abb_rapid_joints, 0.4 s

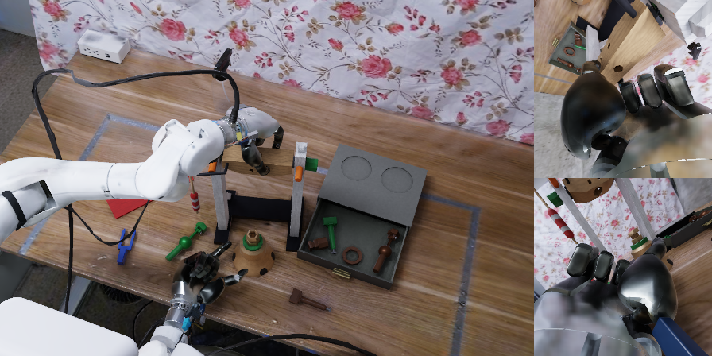R joints -33 -19 -91 -95 -155 24 77, 447 -8 74, 74 -66 17, -68 -71 18, 77, tips -7 -128 242, -8 -221 242, 9 -149 145, 31 -152 138, 49 -153 126. L joints -8 30 71 -119 45 59 -61, 580 -42 299, 3 -20 -98, 100 7 1, 41, tips -35 147 228, -35 200 226, -17 159 128, 3 162 122, 21 171 111. Camera -113 -283 1311, 53 19 -83, 33 -94 0
T_ROB_R: MoveAbsJ [-33.2,-19.4,-90.6,-94.7,-155.3,24.0,76.6], vmax, fine, tool0;
T_ROB_R: g_MoveTo 76.9;
T_ROB_R: Set_thumb [-7.0,-128.2,241.7];
T_ROB_R: Set_index [-8.4,-221.4,241.6];
T_ROB_R: Set_middle [9.2,-149.2,144.9];
T_ROB_R: Set_ring [30.7,-151.9,138.2];
T_ROB_R: Set_little [49.4,-153.1,126.3];
T_ROB_L: MoveAbsJ [-7.9,30.0,70.5,-118.6,45.1,58.9,-61.1], vmax, fine, tool0;
T_ROB_L: g_MoveTo 40.7;
T_ROB_L: Set_thumb [-35.3,146.7,227.5];
T_ROB_L: Set_index [-34.9,199.6,225.5];
T_ROB_L: Set_middle [-17.0,158.7,128.0];
T_ROB_L: Set_ring [3.2,162.1,122.1];
T_ROB_L: Set_little [20.7,170.7,110.8];

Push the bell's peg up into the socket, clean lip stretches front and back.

T_ROB_R: MoveAbsJ [-34.7,-21.1,-84.6,-91.9,-159.1,21.8,69.4], vmax, fine, tool0;
T_ROB_R: g_MoveTo 79.3;
T_ROB_R: Set_thumb [-6.9,-128.6,241.8];
T_ROB_R: Set_index [-8.2,-220.9,241.7];
T_ROB_R: Set_middle [9.1,-149.3,144.8];
T_ROB_L: g_MoveTo 26.9;
T_ROB_L: Set_thumb [-35.3,146.3,227.6];
T_ROB_L: Set_index [-34.8,199.4,225.5];
T_ROB_L: Set_little [20.6,170.8,110.7];
